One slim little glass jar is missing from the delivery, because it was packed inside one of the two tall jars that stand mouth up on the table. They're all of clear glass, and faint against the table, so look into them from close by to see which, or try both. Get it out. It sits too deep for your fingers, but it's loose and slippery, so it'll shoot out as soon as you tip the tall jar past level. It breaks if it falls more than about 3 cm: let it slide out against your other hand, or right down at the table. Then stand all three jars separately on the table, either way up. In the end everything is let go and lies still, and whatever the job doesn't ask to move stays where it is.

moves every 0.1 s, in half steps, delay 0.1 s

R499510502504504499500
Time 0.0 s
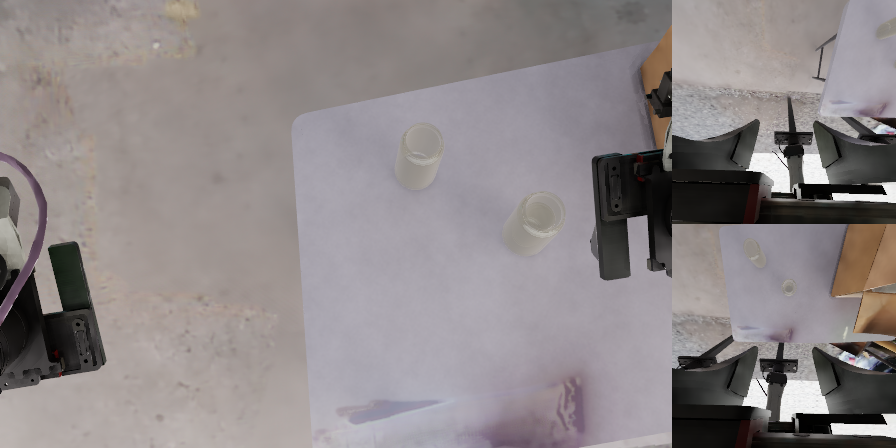C573 R569676299490588547599502517087 L434675277493589545599499516087

R498518507508508498500
R494540514519516494500
R492544523533524492500
R489546533545532489500
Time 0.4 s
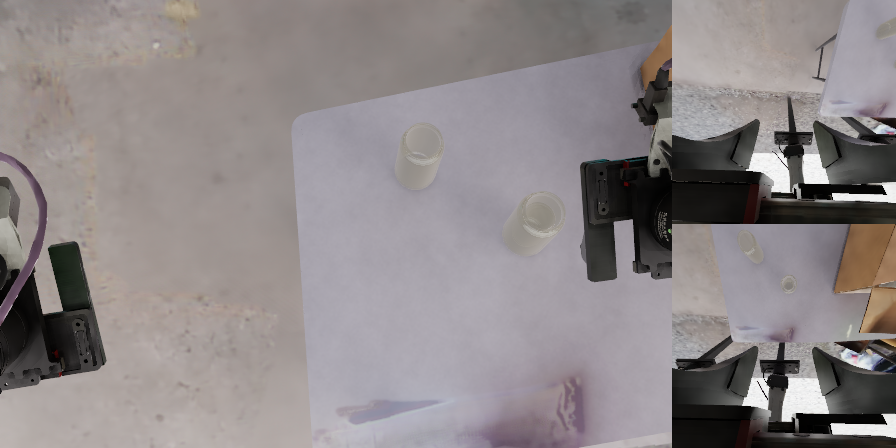C573 R567686298494589545599501513087 L434675277493589545599499516087

R494540548555538488500
R496542562559544488500
R499542565560546490500
R502536568562548490500
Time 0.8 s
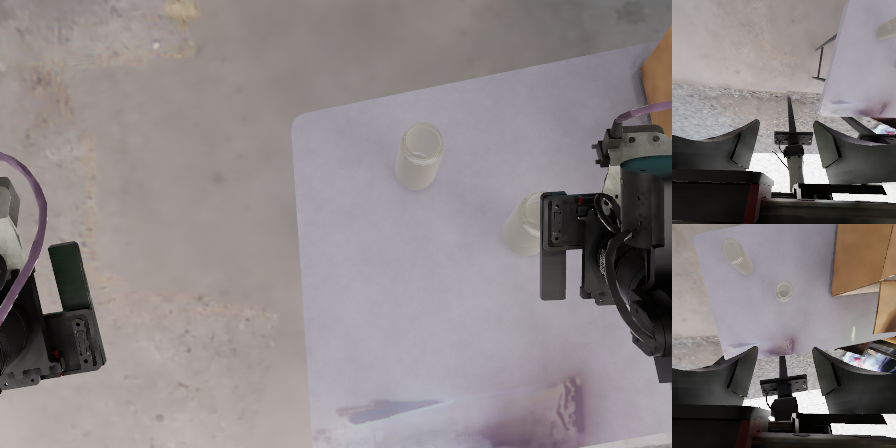C573 R564701300507581558600491499087 L434675277493589545599499516087

R502532568564548491500
R501528566566548490500
R501526565567548492500
R500524563569550492500
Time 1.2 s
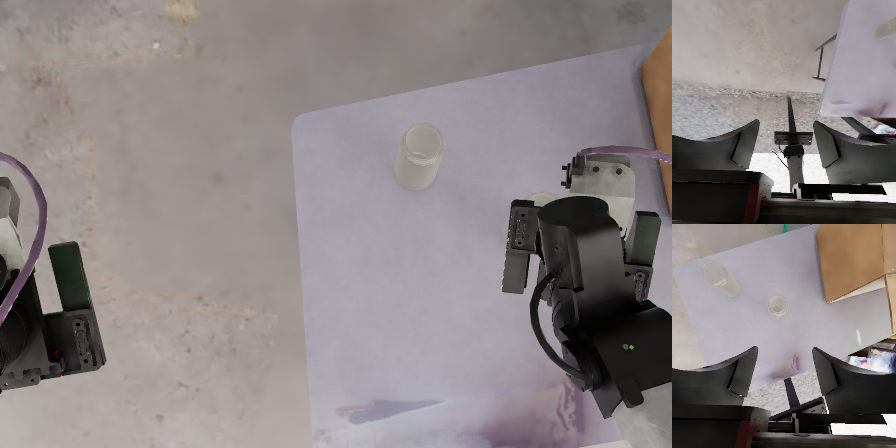C573 R563716305524568570597484481087 L434675277493589545599499516087

R500526563567550494500
R500534561565550493500
R498536557565550493500
R497530553565548495500
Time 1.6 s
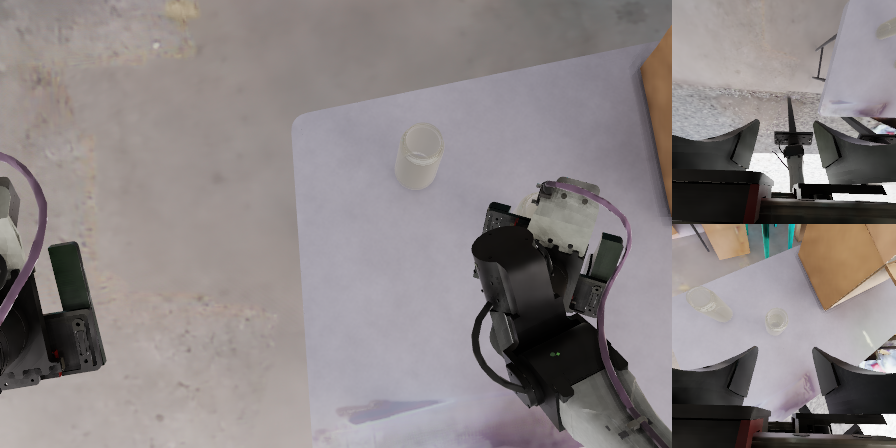C573 R561729311542549576591482462087 L434675277493589545599499516087

R497526551566548497500
R499516544563544500500
R498508536559538501500
R501494525549530502500
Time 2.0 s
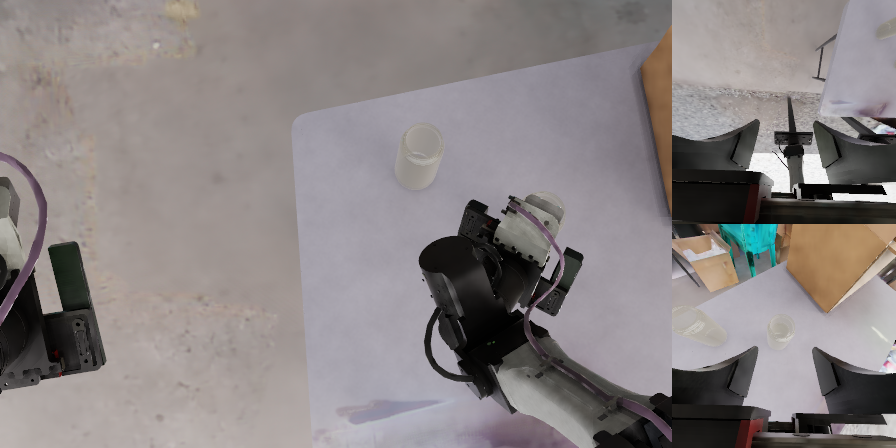C573 R560739317557531576582486445087 L434675277493589545599499516087

R503486516540524502500
R505480509530518503500
R505480503521514502500
R506484498515510500500
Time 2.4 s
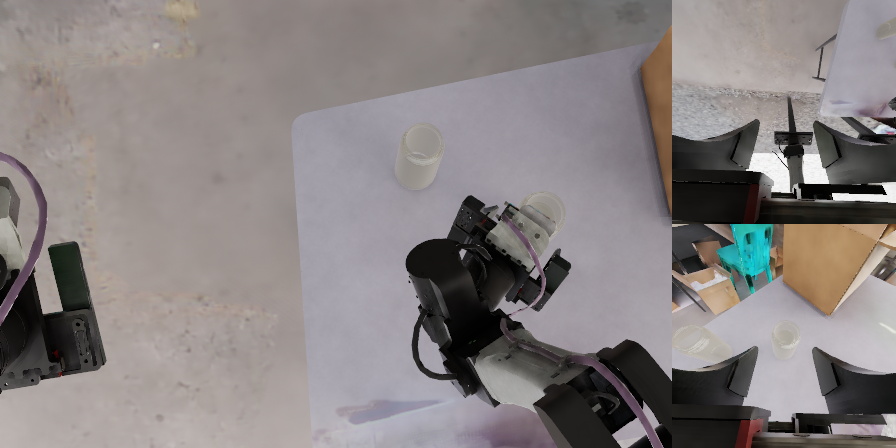C573 R560739320562522576578495438087 L434675277493589545599499516087

R505490496510508499500
R505494496506508498500
R506496494504508499500
R505498494504506499500
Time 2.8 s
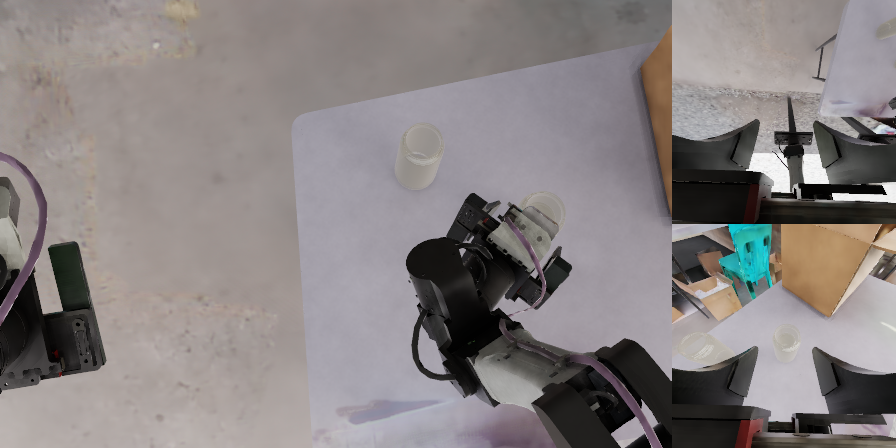C573 R560738320563519575577498436087 L434675277493589545599499516087

R503498495
hold
hold
hold
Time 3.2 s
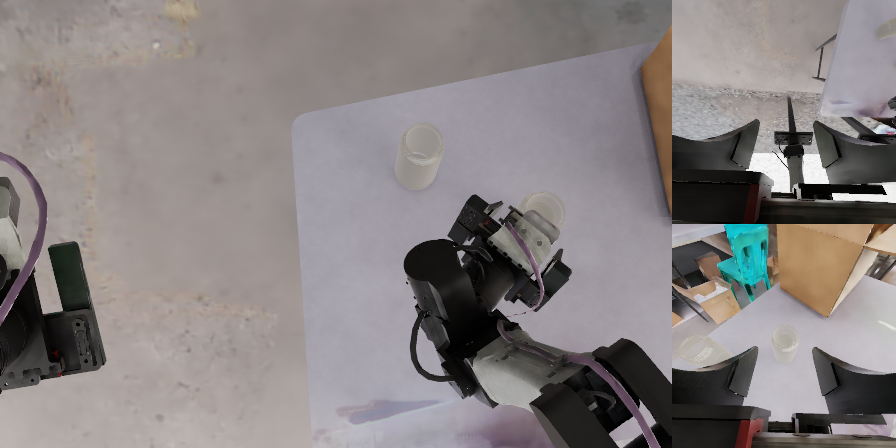C573 R560737320565518574575498434087 L434675277493589545599499516087

hold
R504518505
R509532510
R518556524
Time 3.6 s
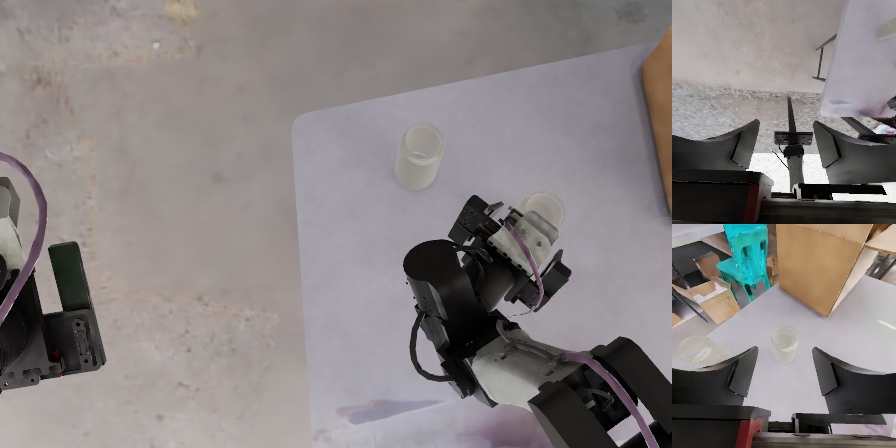C573 R560740320565518574575497434087 L434675277493589545599499516087

R525568534
R530572545
R526566553506494505500
R517546557509490508500
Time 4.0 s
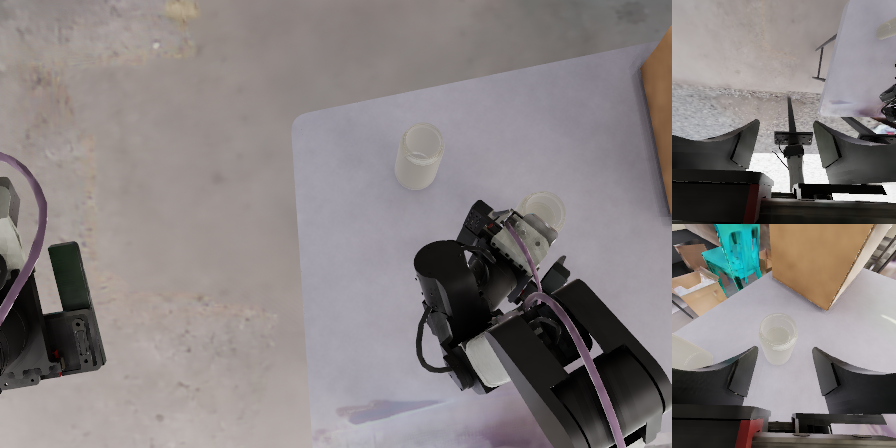C573 R567755321568520570573491432087 L434675277493589545599499516087

R509528564513490509500
R501508560513490509500
R499500551512490507500
R493492540510490505500
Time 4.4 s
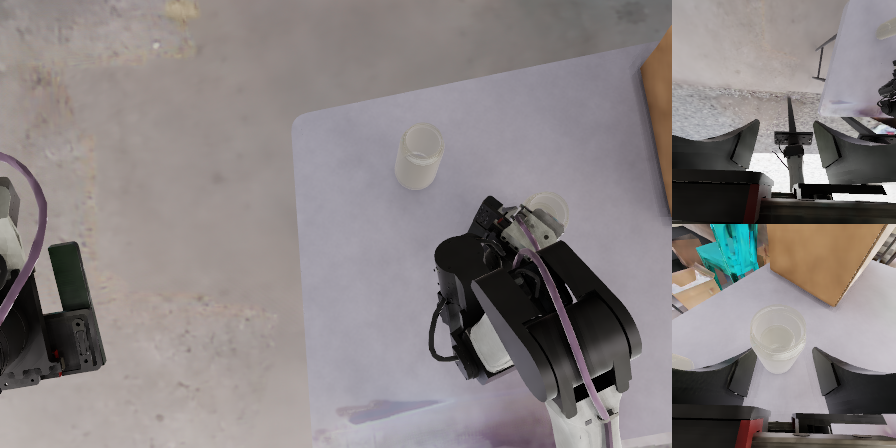C573 R570761326568519571573494432087 L434675277493589545599499516087

R491490532508490506500
R489488526506490505500
R490490524506492505500
R492490523506492505500
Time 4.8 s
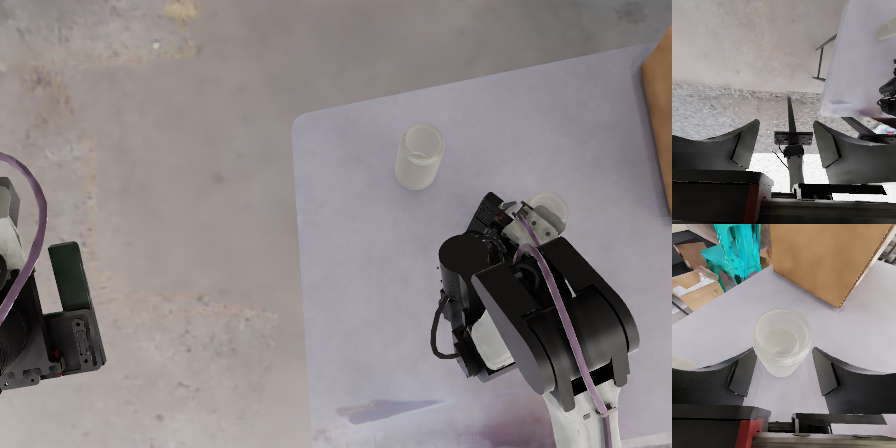C573 R570761327567519572574495433087 L434675277493589545599499516087

R492490523506494505500
R494490521505494503500
R494494514
R496496507
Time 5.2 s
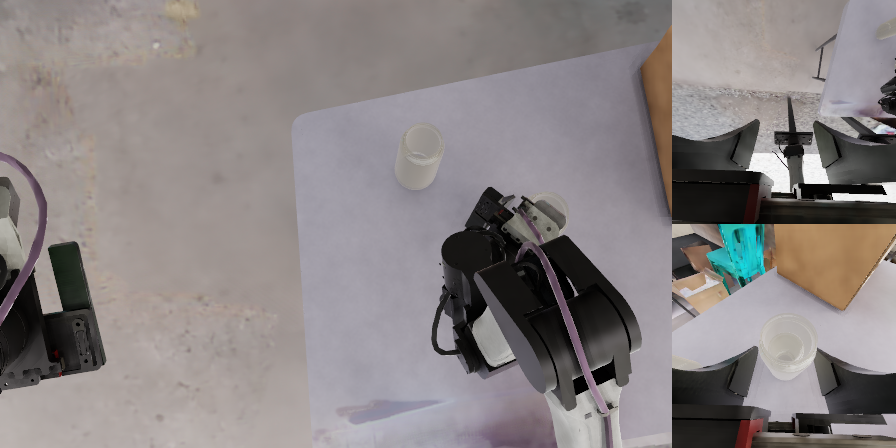C573 R569760330564518574576497435087 L434675277493589545599499516087

hold
hold
hold
hold
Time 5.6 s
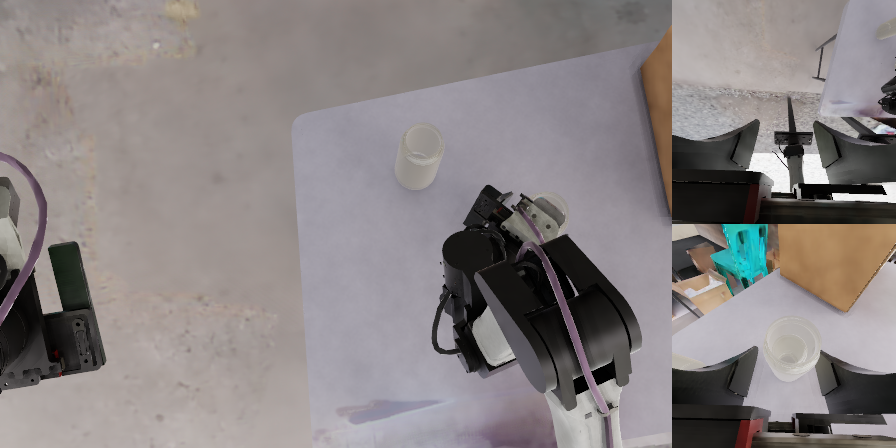C573 R569759331564518575576498435087 L434675277493589545599499516087

hold
R501502498500502500460
R501502498500502500460
R501502498500500500472
R501502498500500500482
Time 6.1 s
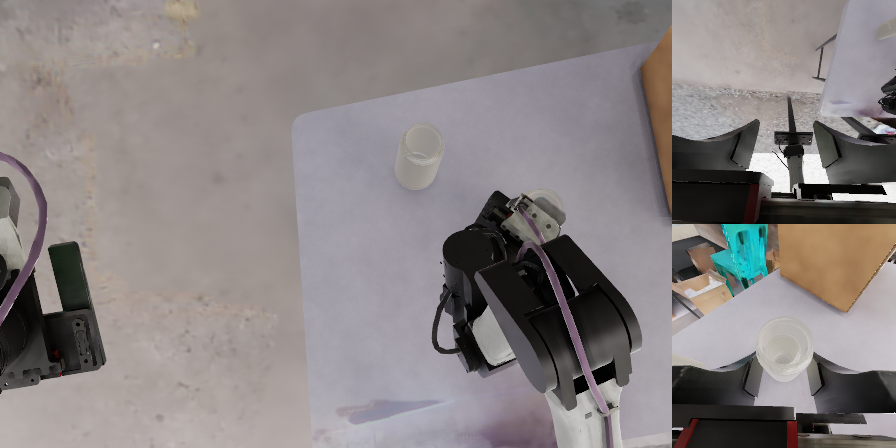C573 R569759331564518575576498435061 L434675277493589545599499516087

R501502498500500500482
R501502498500500500482
hold
hold
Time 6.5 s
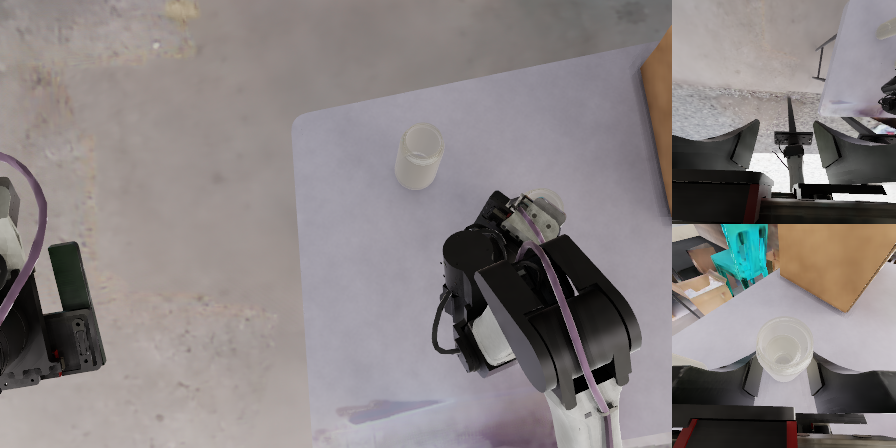C573 R569759331564518575576498435061 L434675277493589545599499516087

hold
hold
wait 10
R500488500495498497490 L503504518503500497460
R496474501493494496490 L507506536508498491460
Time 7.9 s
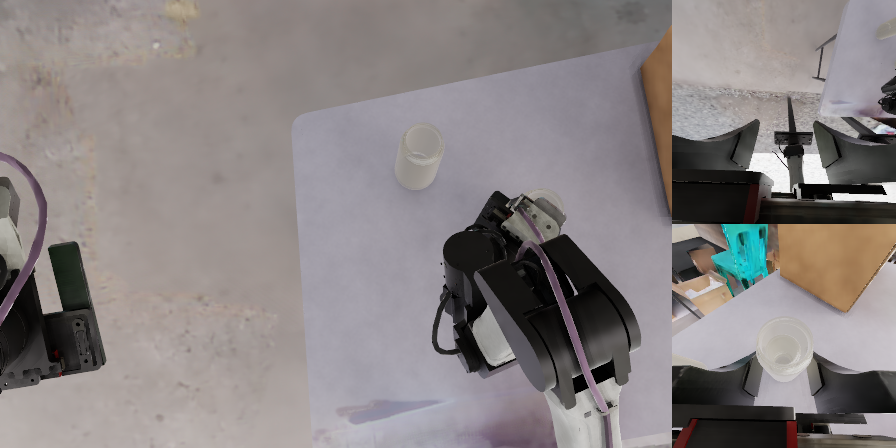C573 R569759331564518575576498435061 L434675277493589545599499516072

R492456507484480488490 L519514582518498482460
R486438515478468482490 L531522622527496471463
R480426525476460476490 L548526653532496461470
R473418535481454472490 L562522669538496453488
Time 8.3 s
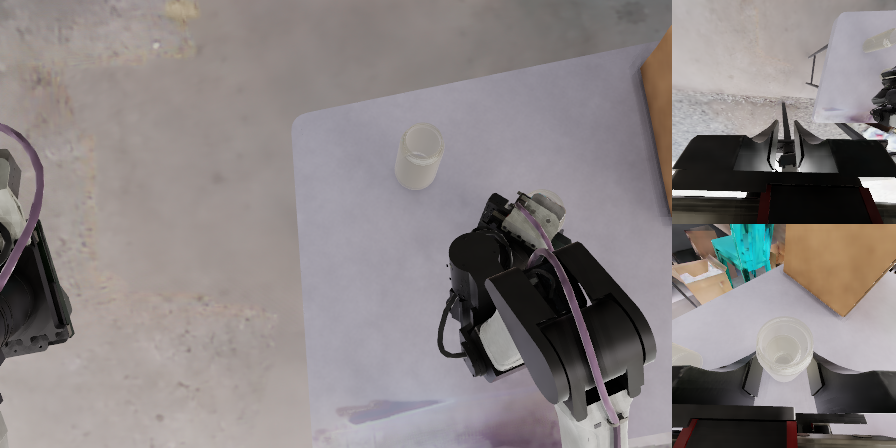C573 R569757330557523579582486445061 L437679290501586551598489517012

R469420535484450469490 L575516672541498448500
R468424533485448465490 L587510670541500444500
R468422531488446462490 L599504660538504440500
R466416531493446462490 L607502654535506437500
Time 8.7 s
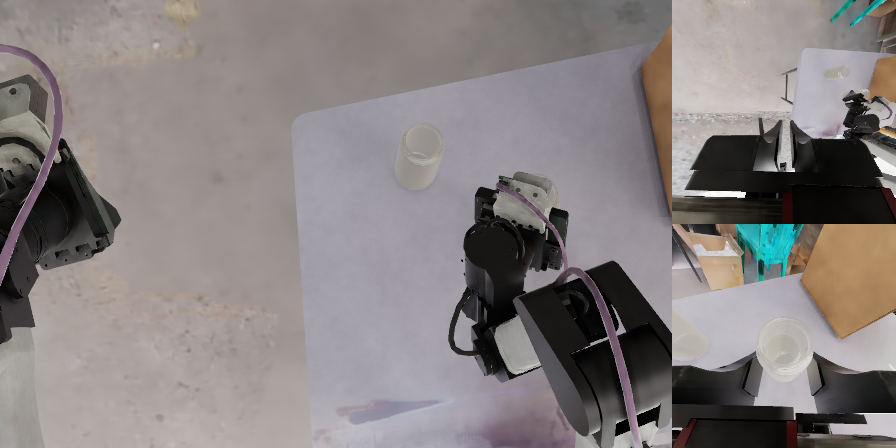C573 R566751332540527587589467469061 L447685314520575563592463515012

R466412531499446461490 L614500637531510436500
R463408530503446461490 L621498622528514435500
R463408528506446458490 L625496602524518434500
R462404526511446459490 L629496586521522433500
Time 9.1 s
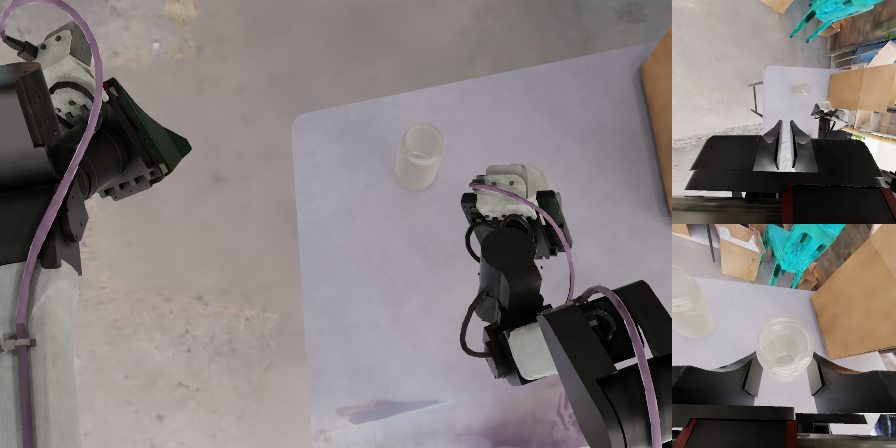C573 R563746334522529593586450495061 L463690332543560568578437507012

R461400524514446458490 L631496567516526435500
R461398522518446457490 L633496552512530436500
R458396519524446455490 L633496531509534439500
R457394517527448456490 L632498514505538440500
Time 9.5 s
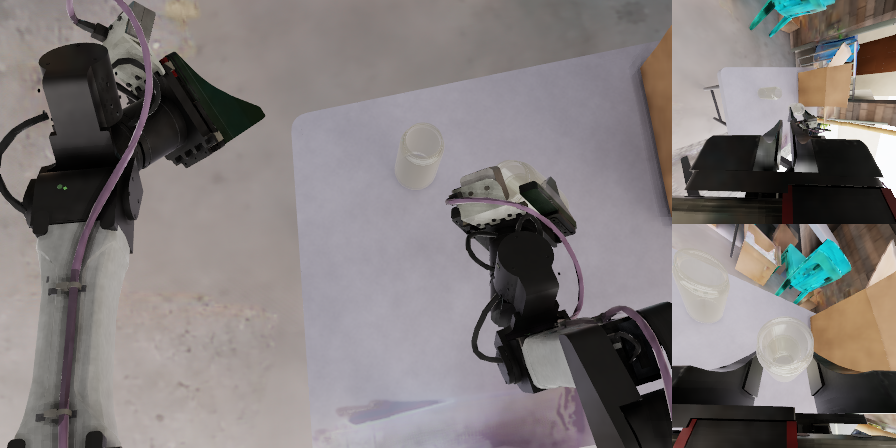C573 R560741335504528596574434516061 L482695340565542563556417497012

R457390515531448457490 L627502493502540443500
R454380514537448457490 L623504479498544446500
R453378512542448458490 L617510458495548449500
R452376506544450458490 L613510445494550454500
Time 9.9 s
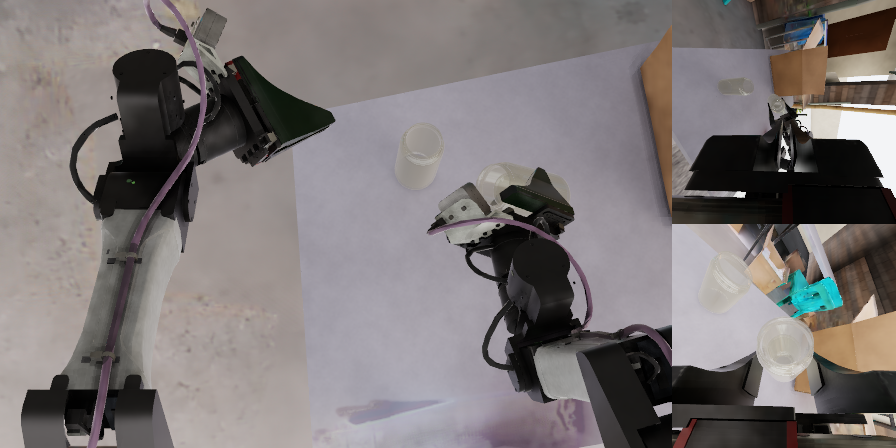C573 R555736334487527595553421530061 L501700339584525549532405493012

R451372504550450458490 L607518426489552457500
R450366501554450458490 L602520415488554462500
R451366498557452460490 L596526402488556466500
R452362494559454461490 L591528393487558472500
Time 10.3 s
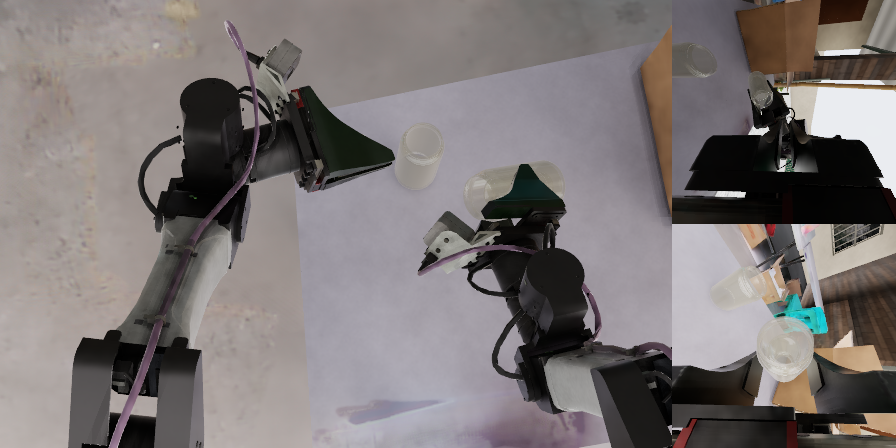C573 R551732332470525592529411534061 L517706327596510525511401497012

R454364493561458467490 L580526398489550478500
R458366494560462471490 L572520407491544484500
R463376496554470479490 L553510432495530489500
R470382499550476485490 L539504455498520492500
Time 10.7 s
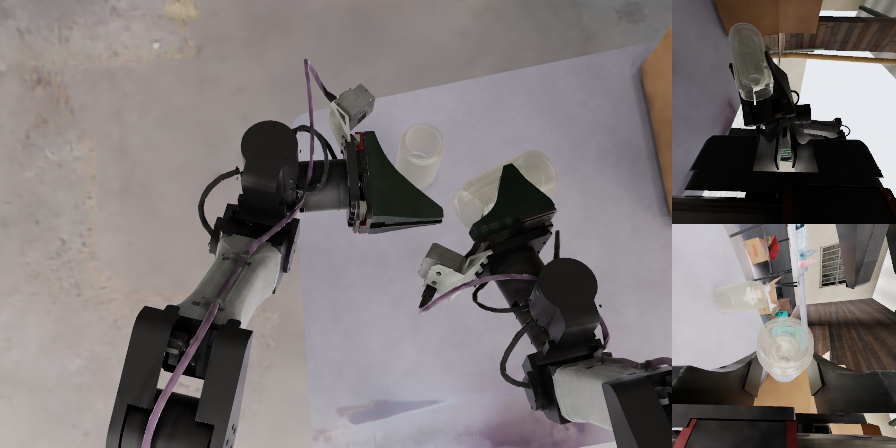C573 R546727330457521588510405528061 L530710314600502503502400502012

R477388501546484492490 L520502475499510496500
R484394503543488497490 L509506487499506498500
R487398506540492500490 L504510493
R489400505538494501490 L504510493
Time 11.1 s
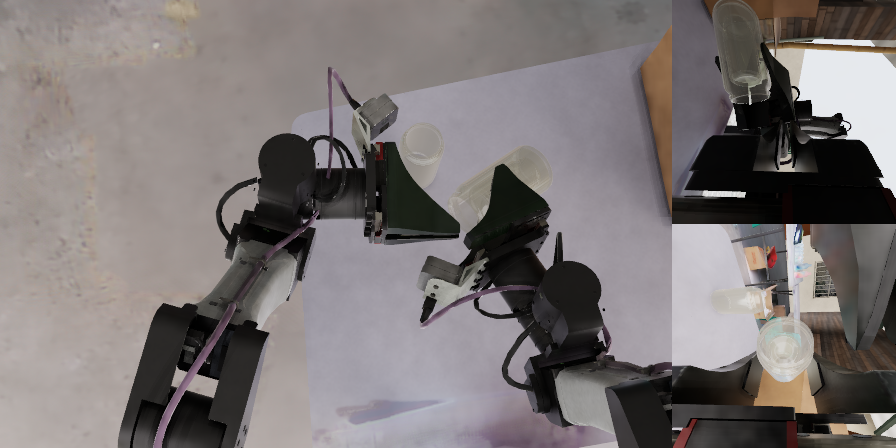C573 R545725330453519586505403524061 L532709312600500500500400501012

R490402507536494502490 L504512493
R490404507537494504490 L504512493
R490410507532494503490 L502512493
R494430506526496503490 L503508495
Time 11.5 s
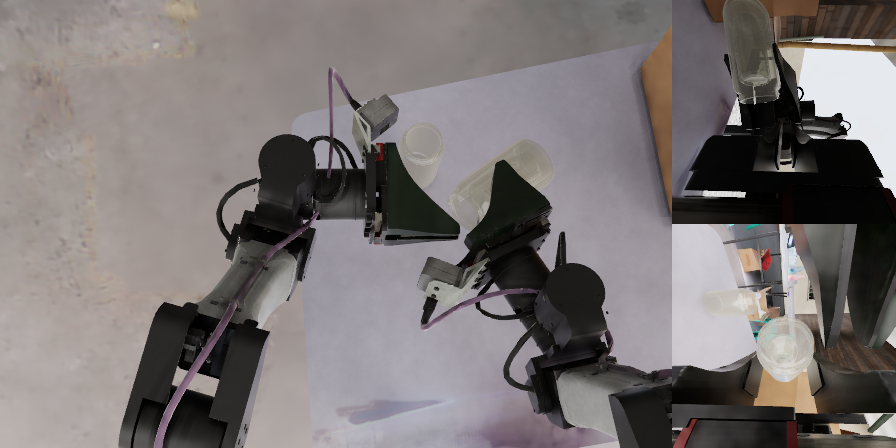C573 R544719330452512587505401516061 L532710311600500499500400501012

R495452506518498503490 L503504495
R498474507511500501490
R500488506
R500494506
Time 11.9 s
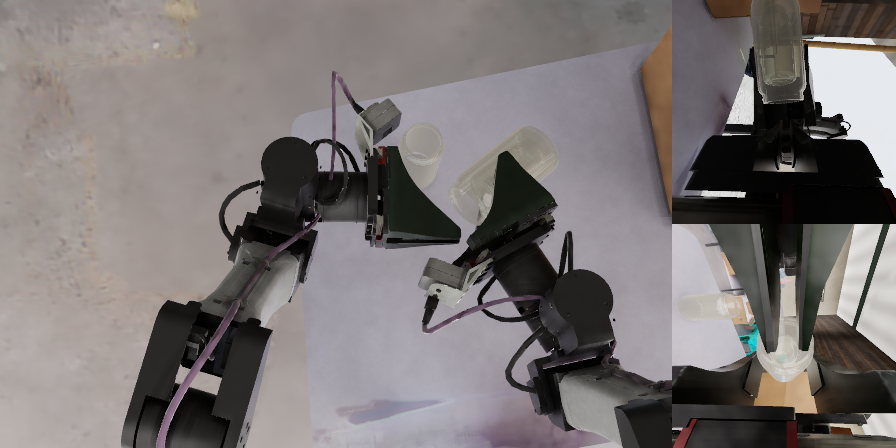C573 R543713330451505587505401509061 L533710311600500498500400502012

R500498506
R501500504
R501504502
R500506500
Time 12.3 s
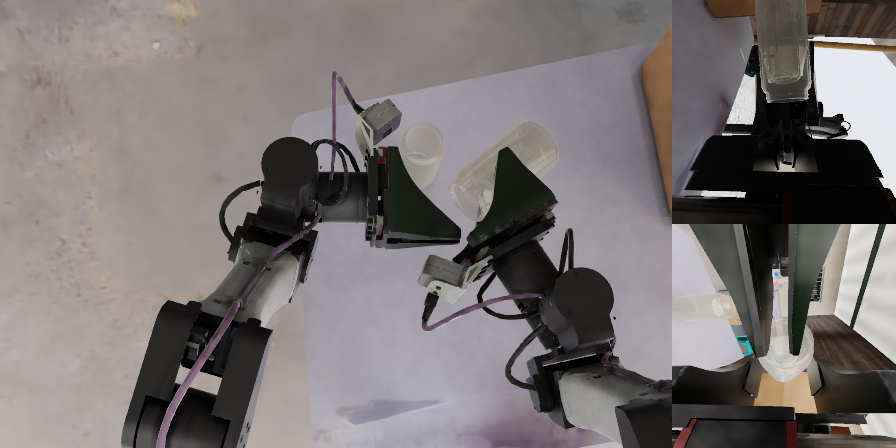C573 R543712331451504587505400508061 L533710311600500498500400502012

R500506500
R502506499
R502506499
R500506500
R500506500
R500506500
R502506499
R500506500
R500506500
R500498500504500493490 L502498499
R500492500511500482490 L504498499
R500480500520500471490 L506498498
R499472498529500464490 L510498497
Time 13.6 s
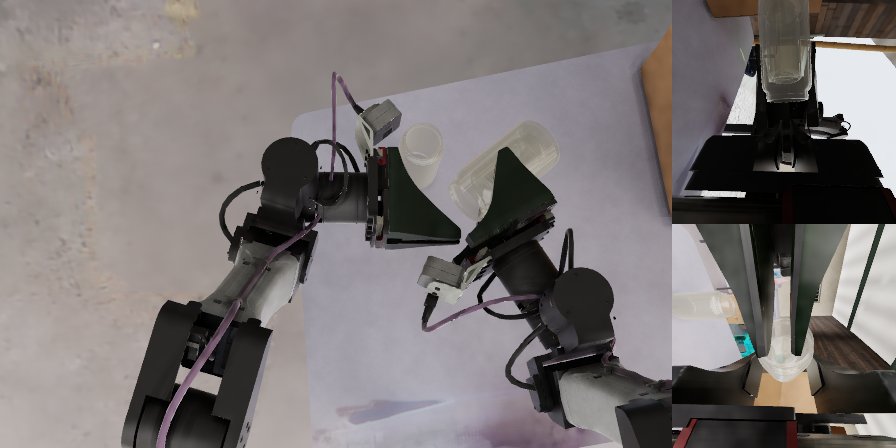C573 R543711331451504587499400504061 L533711310600500498500400502012

R497464497533500459490 L508498498
R494458495537500457490 L506498498
R494458495536500460490
R494460494533500465490
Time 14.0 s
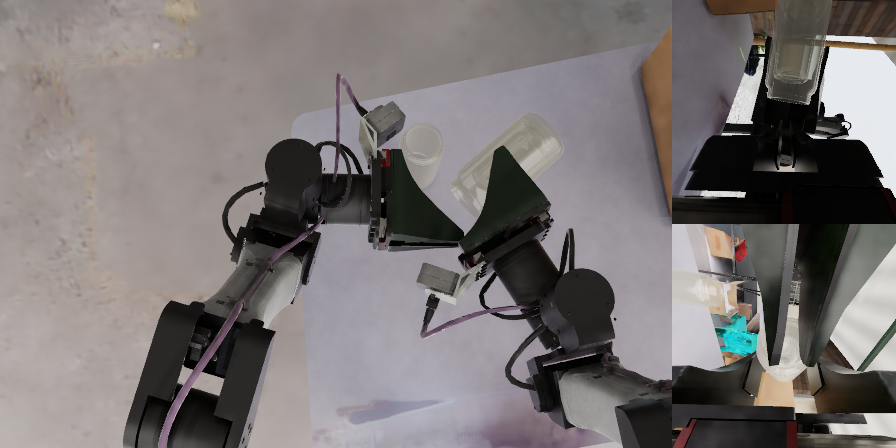C573 R543707331451502587480402491061 L533711310600500497501400503012

R496468495524500476490 L502496501
R497476497517500487490 L502496501
R499488498504500501490 L502496501
R502496499498500513490 L502496501
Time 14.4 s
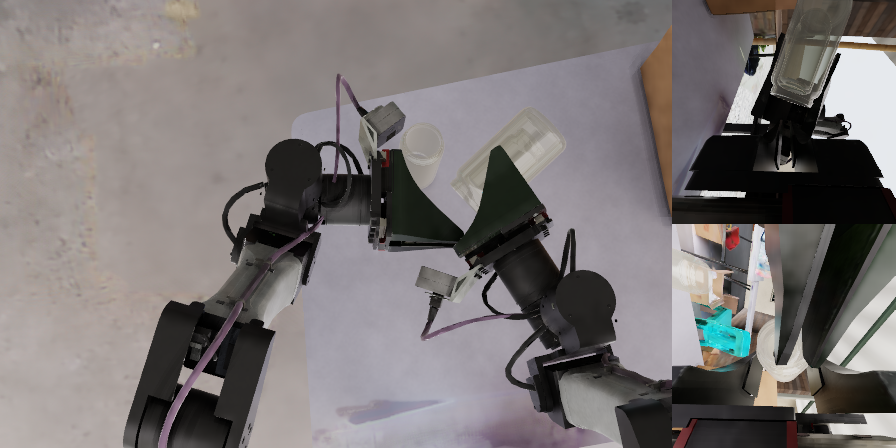C573 R543705331451501587471406484061 L533711310600500497501400503012

R504508501487500525490 L501496502
R507518502477500536490 L501496502
R505526503469500543490 L501496502
R505534503466500546490
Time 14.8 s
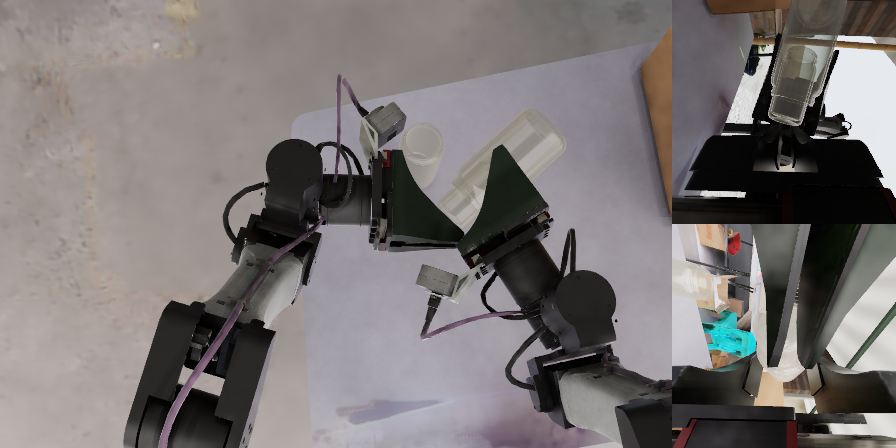C573 R543707331451500587482402490061 L534711310600500497501400503012

R502534501470500538490
R502528501476500530490
R500524500481500520490
R500522500485500513490
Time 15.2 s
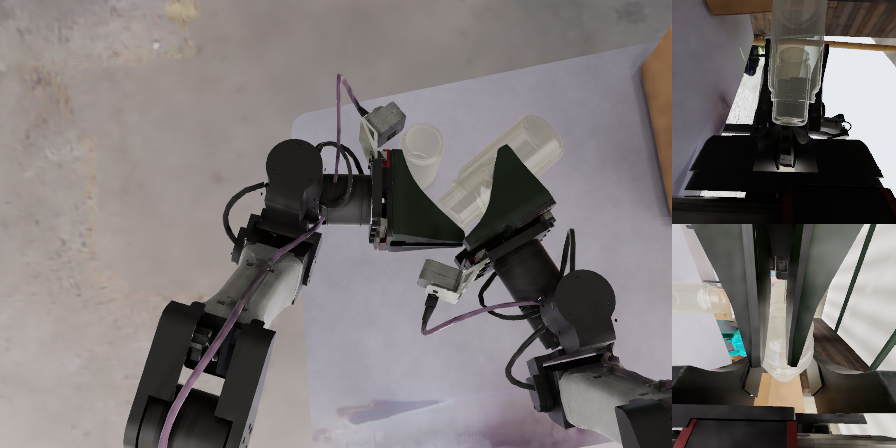C573 R543709331451501587497400500061 L534711310600500497501400503012

R500520500488500508490
R500518500489500505490
R500516500491500505490
R500514500492500502490
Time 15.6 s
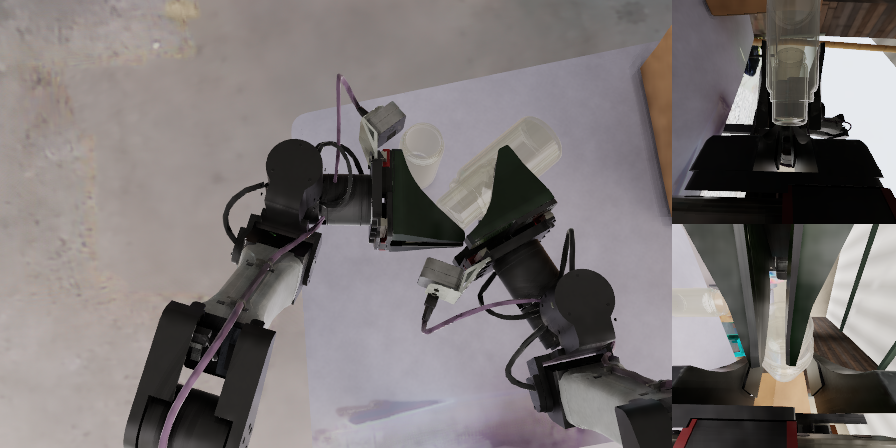C573 R543710331451503587500400503061 L534711310600500498501400503012

R500508500
R500504500
hold
hold
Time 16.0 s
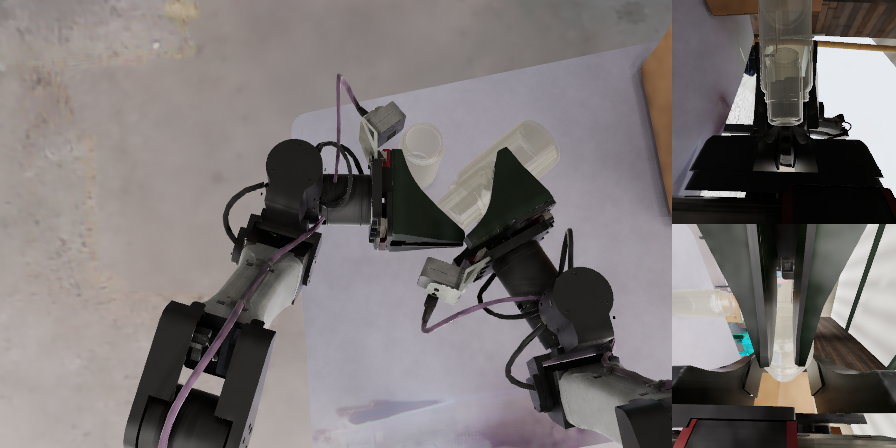C573 R543712331451505587500400506061 L534711310600500498501400503012

R500496500
R500494500
R500494500
R500494500
R500494500
R500494500
R501494502
R502496501
R502496501
R500496500
R500496500
R500496500
R500496500
R500496500
R500496500
R500496500 L498500501500500500540
R500496500 L497500503500500500540
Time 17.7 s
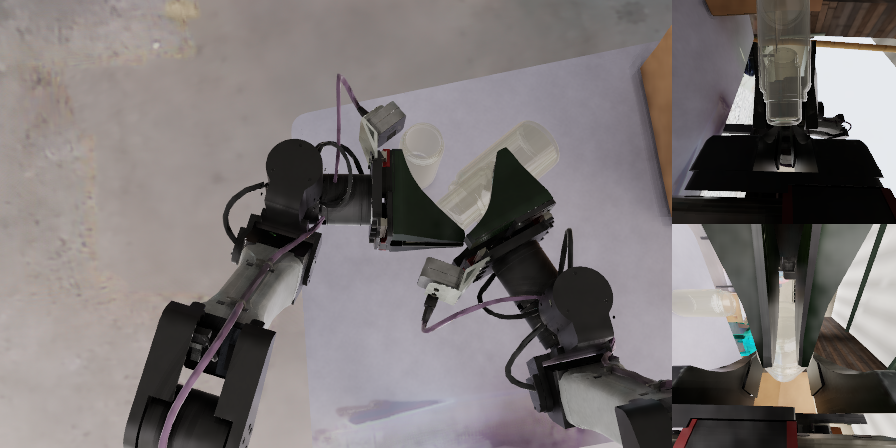C573 R543712331451505587500400506061 L534711310600500498500400502027

R500496500 L494502506500498500540
R500496500 L491504511500498500517
L491504517500490500510
R499510498 L492504523500484500500
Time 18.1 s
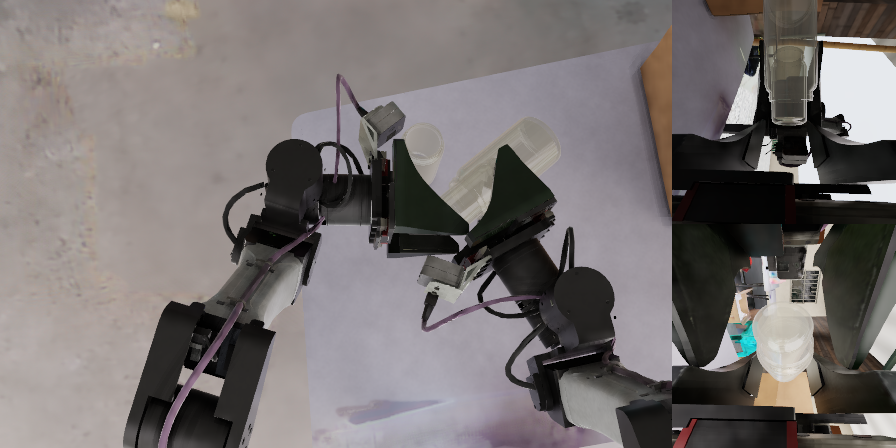C573 R543710331451503587501400504061 L534711310600501498501400503067

R499510498 L499504530500476500500
R499510498 L503502530502472499500
R499510498 L505498530504472499500
R499510498 L504496528506472498500
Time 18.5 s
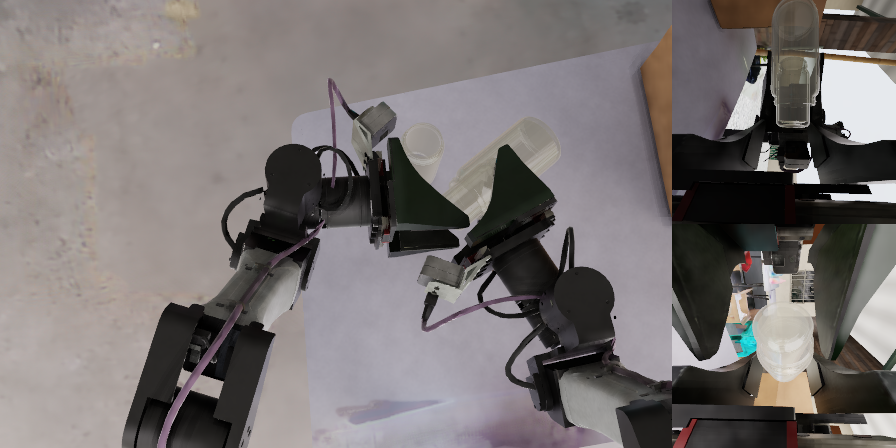C573 R543710331451503587501400504061 L534712313600502509501400505067

R499510498 L506494521506480498500
R499510498 L507494517506486498500
R499508498 L503492511506492498500
R499508498 L500492508506494498500
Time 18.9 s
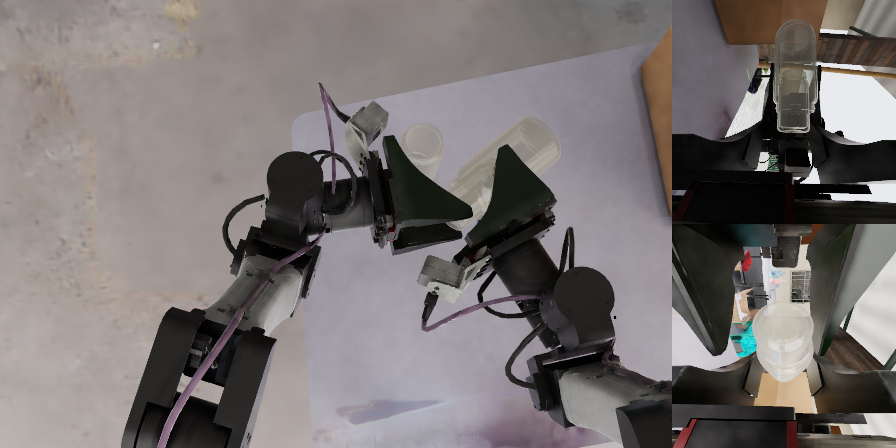C573 R543710331451503587501400504061 L535713315599502517502400505067

R501508498 L500492506506496498500
R501506498 L499494504506498498500
R501504498 L499494502506498498500
R499504498 L501496502
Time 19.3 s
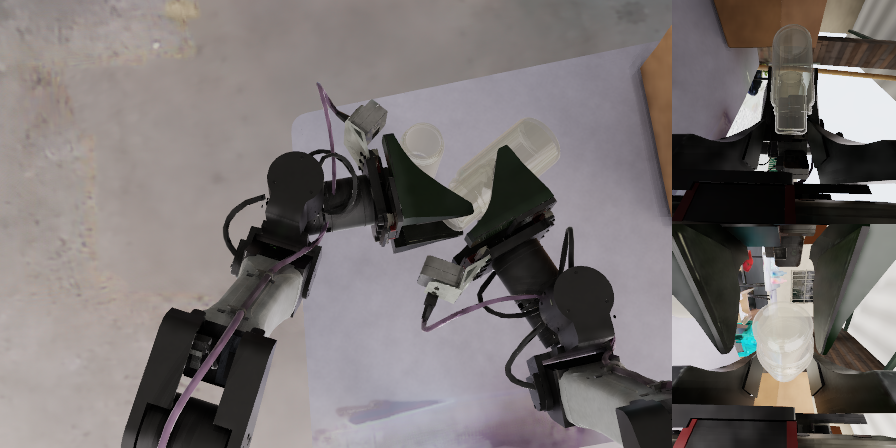C573 R543711331451504587501400505061 L535712316598502518501400504067

R499504498
hold
hold
R502504499
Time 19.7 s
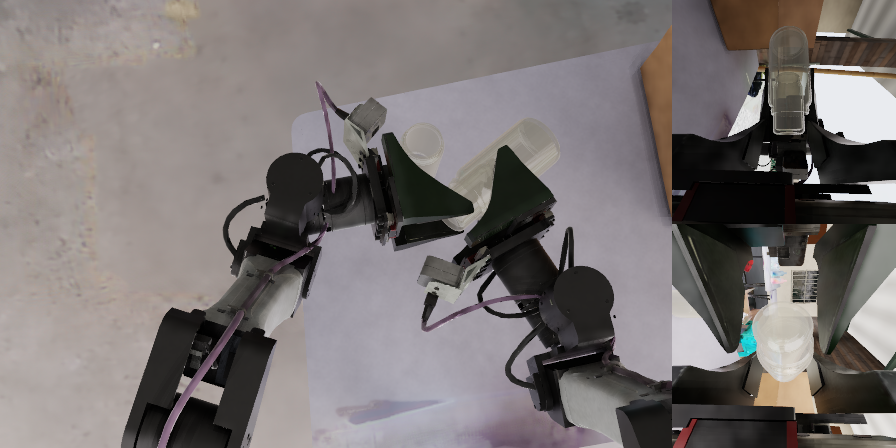C573 R543711331451504587500400505061 L535711316598501519501400502067

hold
hold
hold
L500502500500500500461
L500502500500500500461
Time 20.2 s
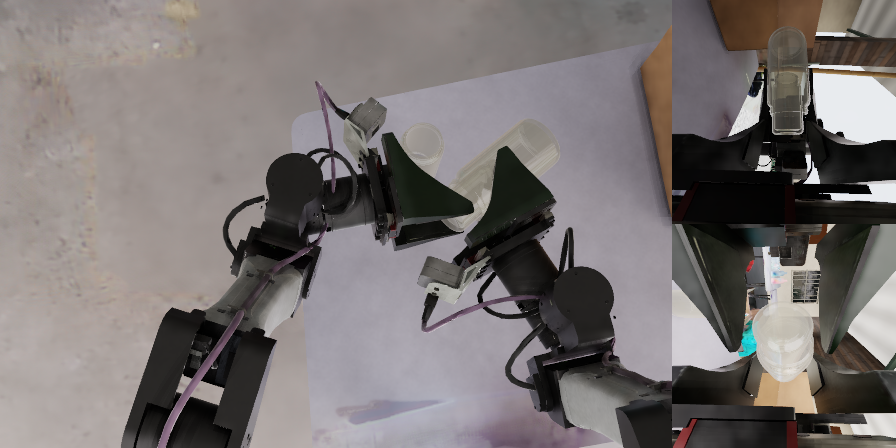C573 R543711331451504587500400505061 L535711316598501519501400502052

L499502498500500500476
L500502500500500500486
L500502500500500500486
L500502500498500501486
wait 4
R506498506 L492502494
R514498511 L484502488
R525498520 L472502477
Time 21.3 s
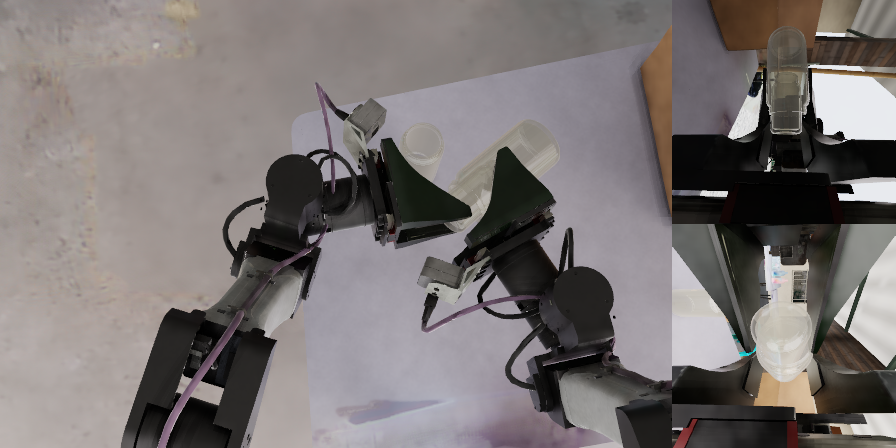C573 R544712331451505587500400506061 L534712315598501519501400503043

R529494527 L462498472
R528488531 L457494469
R523478535507496502490 L452488473506502498490
R516482531502494508490 L461494487501500502490
